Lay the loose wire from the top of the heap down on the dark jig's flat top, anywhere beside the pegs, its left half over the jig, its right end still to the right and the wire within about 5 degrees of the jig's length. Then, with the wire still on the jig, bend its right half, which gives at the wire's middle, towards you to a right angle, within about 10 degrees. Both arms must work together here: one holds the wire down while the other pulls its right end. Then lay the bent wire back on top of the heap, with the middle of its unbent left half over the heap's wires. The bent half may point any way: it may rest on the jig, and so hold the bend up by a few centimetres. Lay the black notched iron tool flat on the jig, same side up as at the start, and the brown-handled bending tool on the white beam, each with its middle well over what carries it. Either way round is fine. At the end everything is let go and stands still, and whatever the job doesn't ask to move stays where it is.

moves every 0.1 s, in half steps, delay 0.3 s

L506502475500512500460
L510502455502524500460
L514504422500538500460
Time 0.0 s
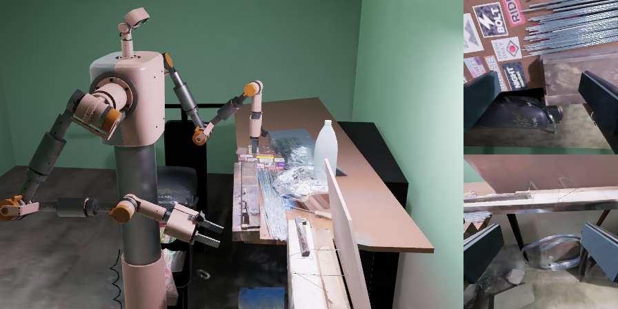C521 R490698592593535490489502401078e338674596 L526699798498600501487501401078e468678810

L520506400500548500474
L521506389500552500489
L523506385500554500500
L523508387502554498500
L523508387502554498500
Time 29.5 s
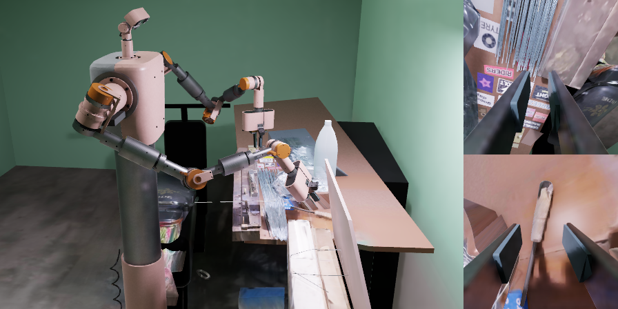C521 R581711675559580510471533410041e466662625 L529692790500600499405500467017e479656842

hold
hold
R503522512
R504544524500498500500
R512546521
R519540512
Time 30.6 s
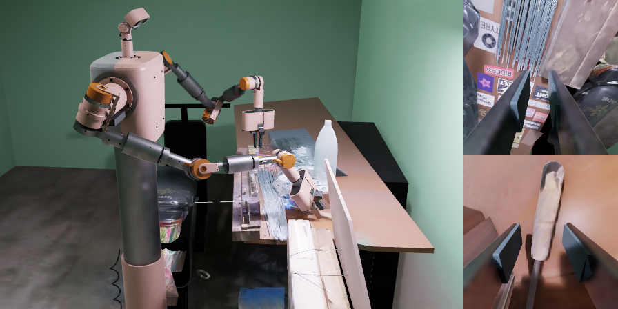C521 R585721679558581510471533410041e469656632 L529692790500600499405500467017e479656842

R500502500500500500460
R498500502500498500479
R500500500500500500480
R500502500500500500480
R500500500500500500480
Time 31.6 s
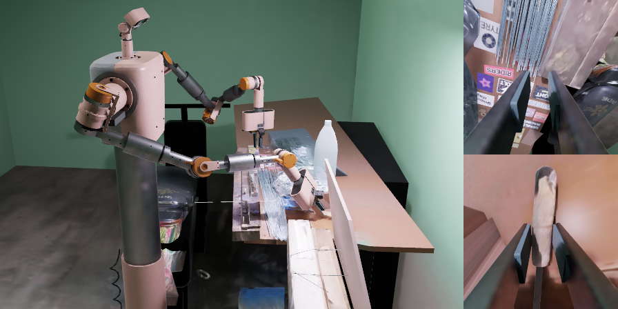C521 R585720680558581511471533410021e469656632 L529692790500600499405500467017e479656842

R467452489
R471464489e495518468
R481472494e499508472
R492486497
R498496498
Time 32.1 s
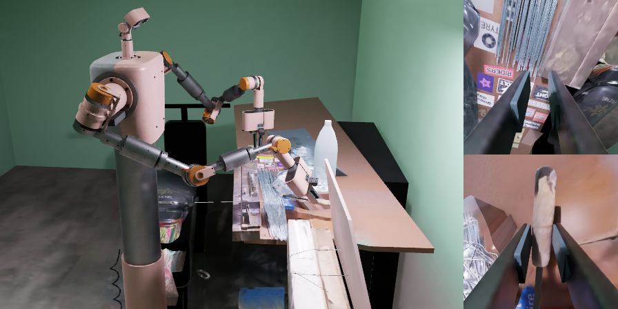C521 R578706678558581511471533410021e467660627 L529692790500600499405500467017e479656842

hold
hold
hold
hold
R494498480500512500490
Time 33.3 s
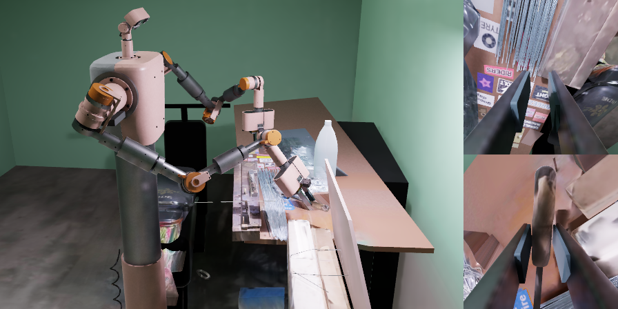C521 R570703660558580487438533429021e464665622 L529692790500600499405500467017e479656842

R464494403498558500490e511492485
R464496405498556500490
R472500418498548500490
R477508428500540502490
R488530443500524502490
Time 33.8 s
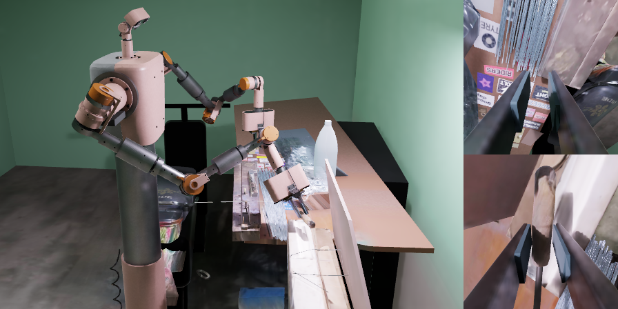C521 R560703634542580458410533472021e464666620 L529692790500600499405500467017e479656842

R496548456498512500490
R499546474
R500538484
R501524492
R500514496e503498488
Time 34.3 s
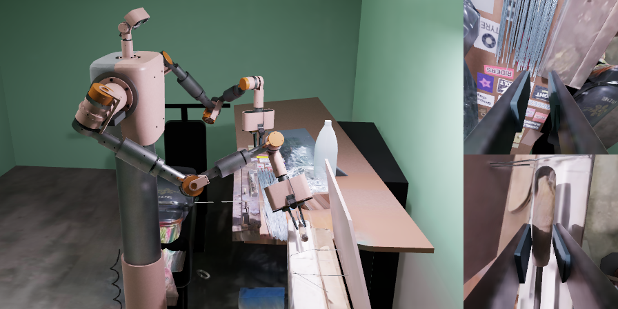C521 R557710621532581450406532491021e464666618 L529692790500600499405500467017e479656842

R500508500e505496487
R500506498
R500504500
hold
hold
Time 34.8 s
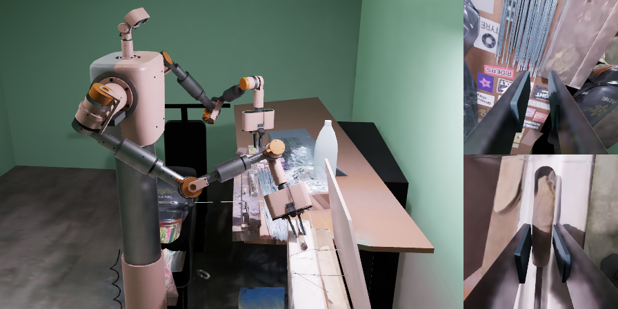C521 R557713620532580450406532491021e463667617 L529692790500600499405500467017e479656842

hold
hold
R500500498500500500516
R500500500500500500516
R500500500500500500509
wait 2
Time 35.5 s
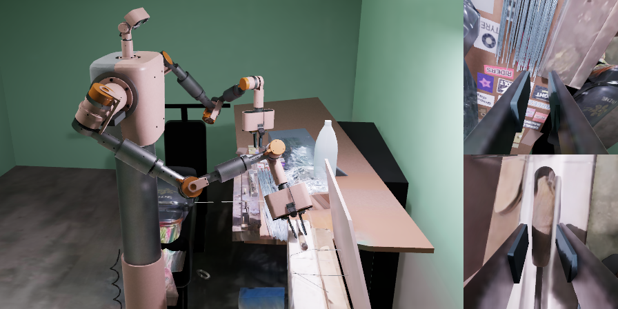C521 R557713620532580450406533491036e463666617 L529692790500600499405500467017e479656842

hold
R493482511
R484464524
R473450529
R463444530
R446440525
R436436522
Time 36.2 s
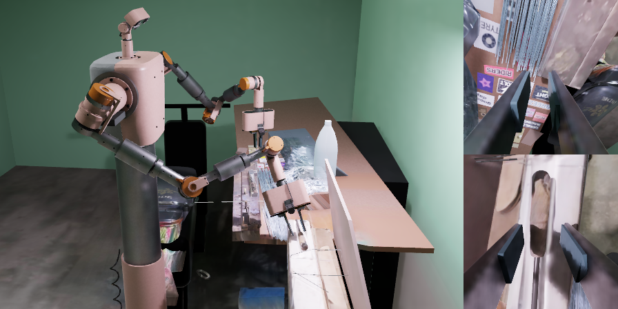C521 R554708623532581450406532492036e463667617 L529692790500600499405500467017e479656842

R440444518
R447454513e499502486
R463466510e505498485
R474476505
R488488503
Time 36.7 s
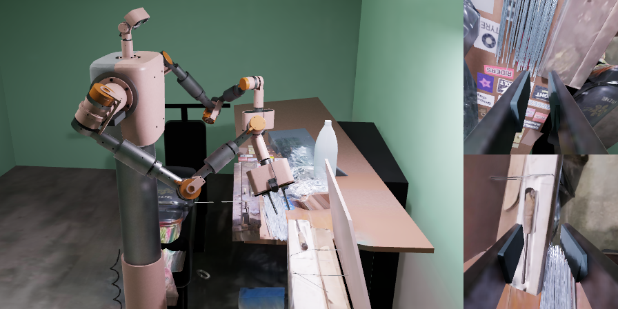C521 R539693629532580450406533491036e461669617 L529692790500600499405500467017e479656842

R496496502
hold
hold
hold
hold
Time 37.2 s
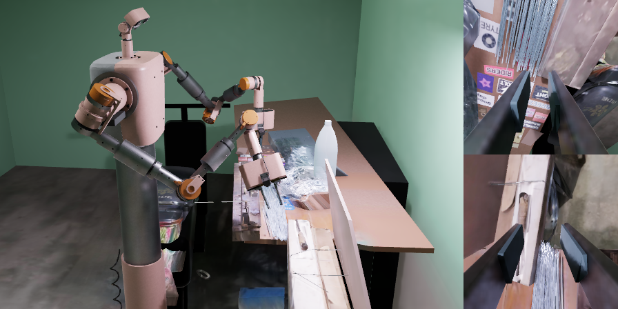C521 R536690630532580450406533491036e461669616 L529692790500600499405500467017e479656842

hold
hold
hold
hold
hold
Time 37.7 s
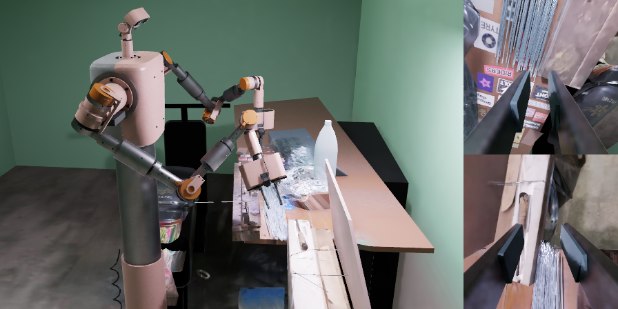C521 R536690630532580450406533491036e461669616 L529692790500600499405500467017e479656842

hold
hold
hold
hold
hold
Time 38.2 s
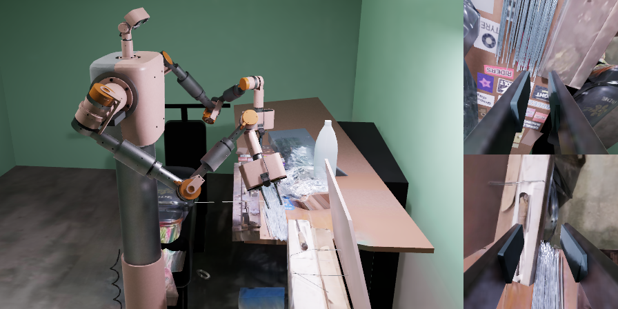C521 R536690630532580450406533491036e461669616 L529692790500600499405500467017e479656842

done
